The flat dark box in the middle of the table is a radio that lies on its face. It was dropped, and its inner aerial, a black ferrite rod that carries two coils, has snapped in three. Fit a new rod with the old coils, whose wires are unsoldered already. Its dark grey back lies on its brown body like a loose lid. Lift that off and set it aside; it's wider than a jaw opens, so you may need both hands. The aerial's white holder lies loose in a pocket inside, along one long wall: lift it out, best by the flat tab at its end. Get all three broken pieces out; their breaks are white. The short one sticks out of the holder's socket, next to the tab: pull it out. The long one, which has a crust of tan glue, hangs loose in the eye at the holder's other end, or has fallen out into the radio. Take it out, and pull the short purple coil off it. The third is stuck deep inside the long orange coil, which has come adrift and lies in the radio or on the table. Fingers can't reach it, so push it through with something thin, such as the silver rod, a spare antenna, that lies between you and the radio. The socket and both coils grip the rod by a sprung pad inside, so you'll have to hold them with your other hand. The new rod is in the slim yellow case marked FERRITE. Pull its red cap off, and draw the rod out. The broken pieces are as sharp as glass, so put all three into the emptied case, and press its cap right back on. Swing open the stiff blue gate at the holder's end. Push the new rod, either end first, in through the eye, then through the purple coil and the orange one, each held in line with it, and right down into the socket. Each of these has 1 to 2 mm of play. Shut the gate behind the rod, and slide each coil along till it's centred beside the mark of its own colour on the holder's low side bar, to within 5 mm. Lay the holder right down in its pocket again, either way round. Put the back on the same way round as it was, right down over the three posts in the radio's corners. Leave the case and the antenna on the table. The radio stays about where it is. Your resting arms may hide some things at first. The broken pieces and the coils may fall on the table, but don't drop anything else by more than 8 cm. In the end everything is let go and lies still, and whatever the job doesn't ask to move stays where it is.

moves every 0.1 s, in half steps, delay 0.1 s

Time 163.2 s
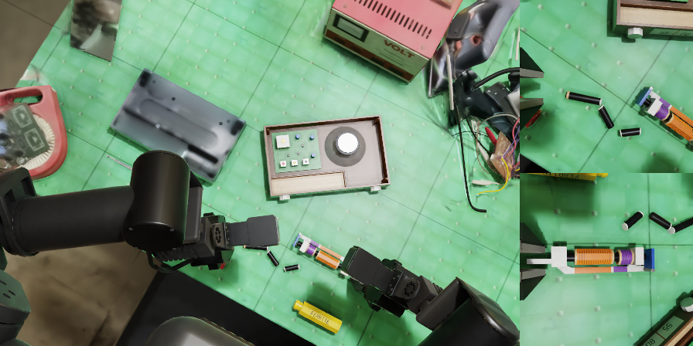C581 R546762243467593518548500588017e596662171 L486753256521598502512499401020e404683253

R498500501500500500484 L495502507
R498500501500500500484 L498502504
R498498501500500500492
Le501494513
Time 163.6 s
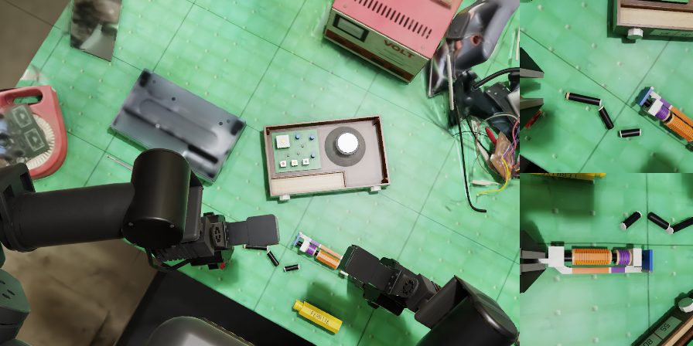C581 R546762243467593518548500588005e596662172 L485753257521598502512500401020e404682255

Le501494513
L499500505
hold
hold
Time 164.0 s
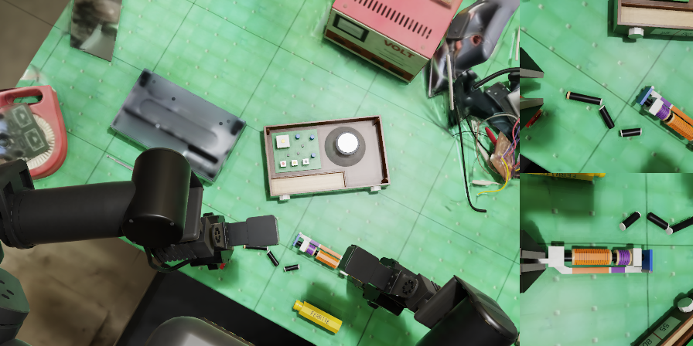C581 R546762243467593518548500588005e596662172 L485753257521598502512500401020e404681256

hold
hold
hold
hold
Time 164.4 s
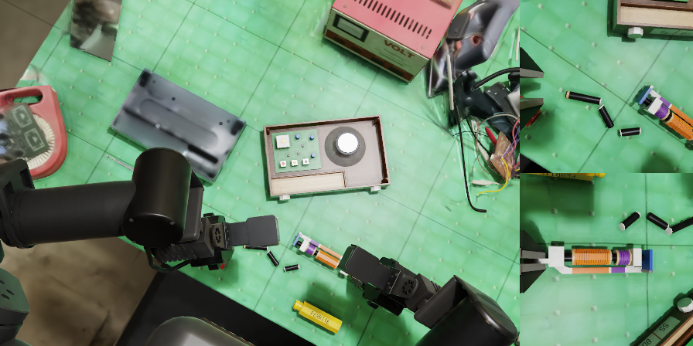C581 R546762243467593518548500588005e596662172 L485753257521598502512499401020e404681256

R501474502
R502446503
R505438520502496499496
R504442532502492499496
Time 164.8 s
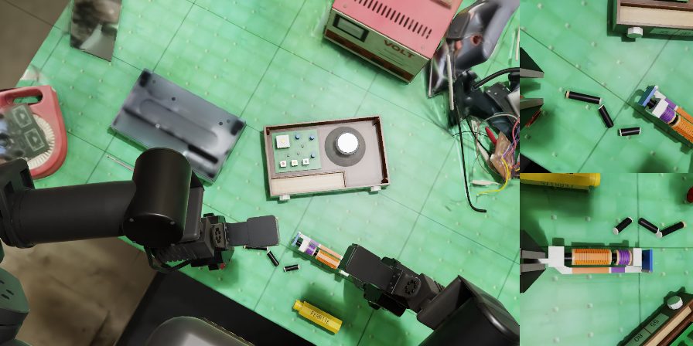C581 R546755244466593517547501588005e598660172 L485753256521598502512499401020e404681256

R496464565502478499496
R491484593502466499496
R487494606504462500496
R490496607503462498496
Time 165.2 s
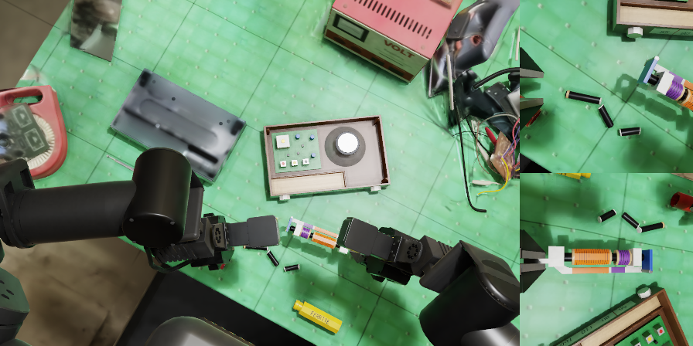C581 R543749257463592510530501595005e597660184 L485753256521598502512499401020e404681256

R489498605501462497496
R489498605502462499496
R490500600502464499496
R493504596501464497496
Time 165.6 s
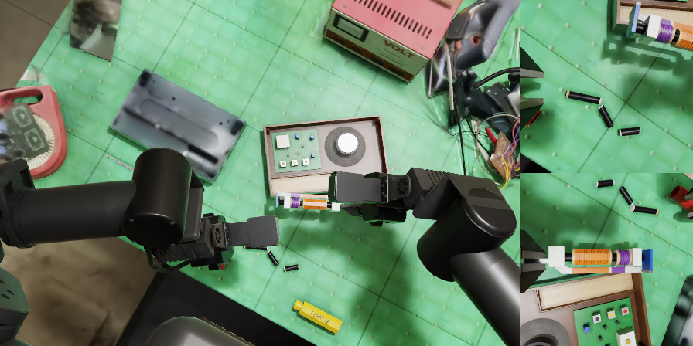C581 R540749277461592500502501600005e589660204 L485753256521598502512499401020e404681256

R496516562501480497496
R501526530e461514529
R505522504
R499508498
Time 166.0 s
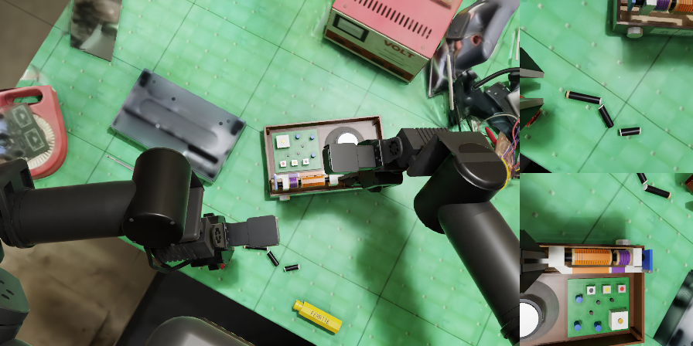C581 R539752288463593496490500599005e579661216 L485753256521598502512499401020e404681256

hold
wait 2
R498510497500498500496
R497518495
R496522493
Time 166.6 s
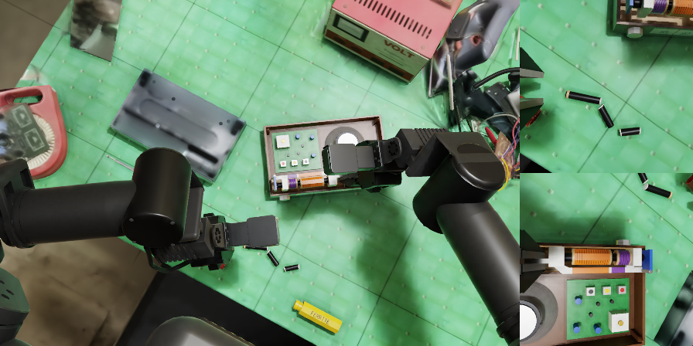C581 R539753288463593496489500599005e578662217 L485753256521598502512499401020e404681256

R495524491
R495522491
R495520491
R496516493
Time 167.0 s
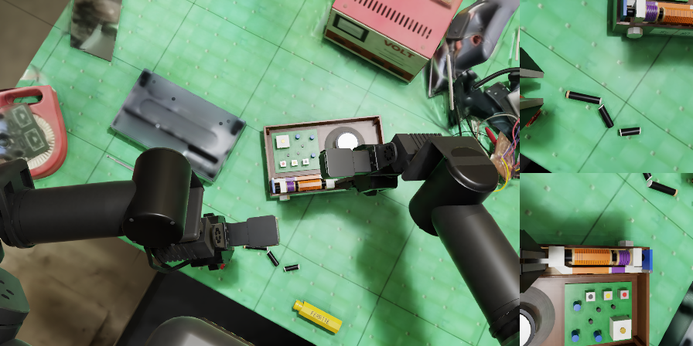C581 R539757287463593496489500599005e576663217 L485753256521598502512499401020e404681256

R497516495
R497518495
R497518495
R498512497
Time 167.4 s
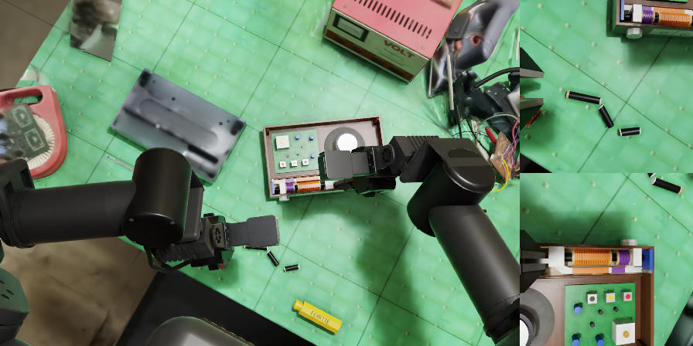C581 R538759287463593496489500599005e575664217 L485753256521598502512499401020e404681256

R498506497
R498502497500500500514
R498502497500500500511
R501504497500500500508
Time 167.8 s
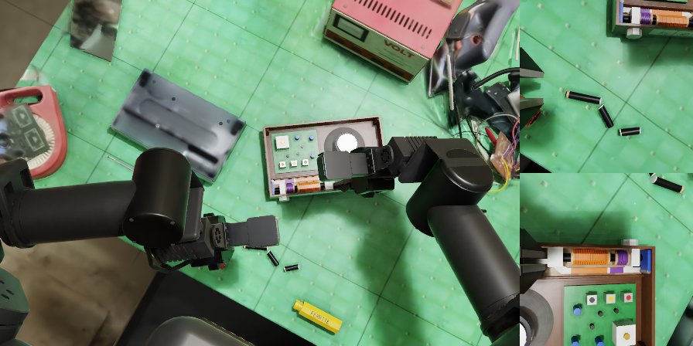C581 R538760287462593496489500599010e574664217 L485753256521598502512499401020e404681256

R503504498
hold
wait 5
R501488502
R502474503
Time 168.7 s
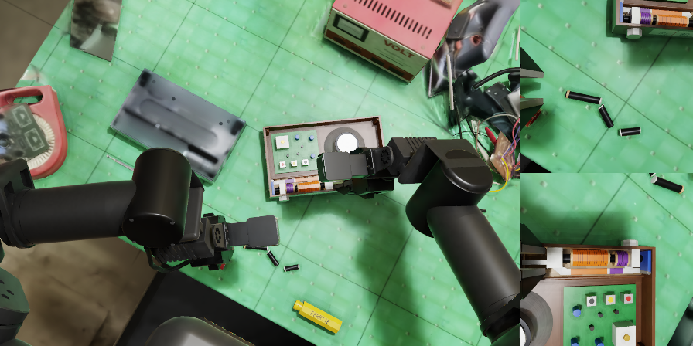C581 R538760286463593496489500599015e575664217 L485753256521598502512499401020e404681256

R501454506
R501442506 Le499486526
R501454478503506505505 Le498482533
R501472449504514511505 L496502509
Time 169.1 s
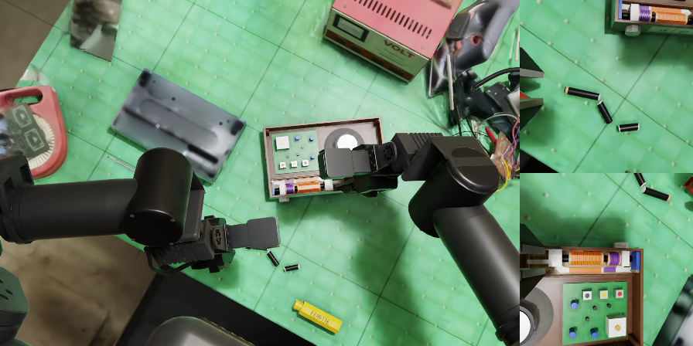C581 R538752286462592496490500599015e580662213 L486753256521598502512499401020e404680258

R500496408502522520510
R493506384503526526508 L500500496
R495512371502528529512 Le501480534
R495512371502528527509 Le501476541
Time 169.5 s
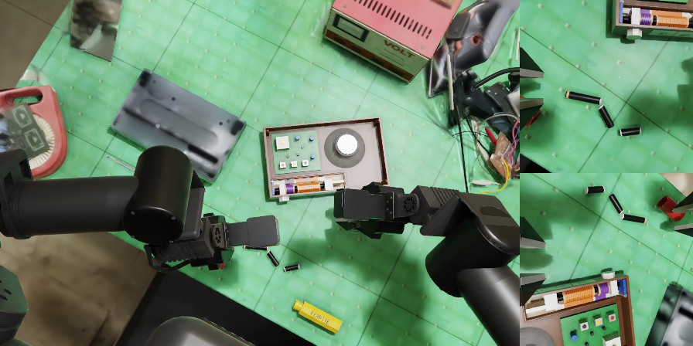C581 R537751268449586507506496600027e592662193 L486753256521598501512499401020e404679260

R495512371503528526512 L494502510
R495512371503528526509e513488370
R498516368502528527506e506482381 L515516494500512507500
R494514370502528527500 L532532491499524514500e581502548
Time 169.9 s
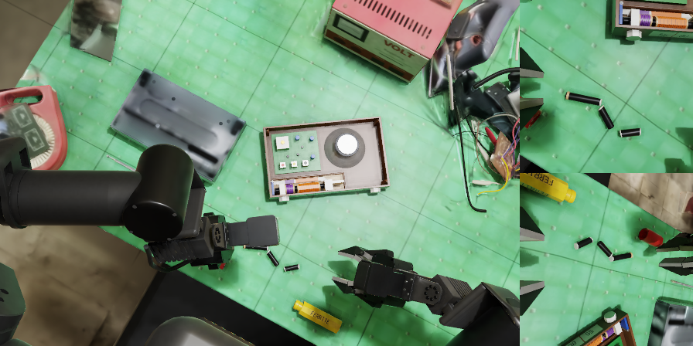C581 R536752243436574522528495596040e597660168 L485754257520598502510500401020e406677265

R496516373501526525500 L549534493500528516504e602498557
R496514380501524525500 L546534504503530517500
R500514424496514514500 L531518505502518508500
R501510469495504503500 L512504505
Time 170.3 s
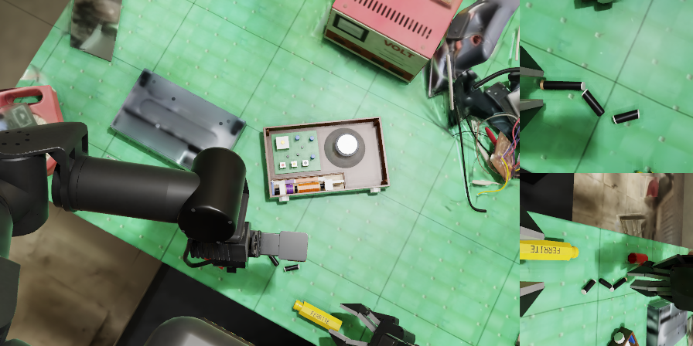C581 R535754221430561536545499589041e597656153 L493761255509600498492499400023e421678271

L499502505
L497502502
L498502504
L497502502
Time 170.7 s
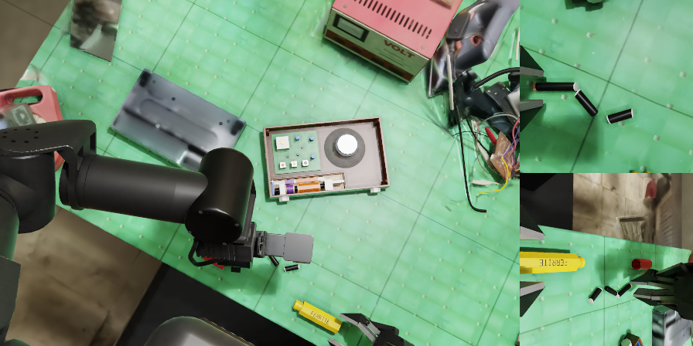C581 R535755219430561536546501589041e597656151 L494761255509600499490499400023e424678272

L497502502
L497500502
hold
hold
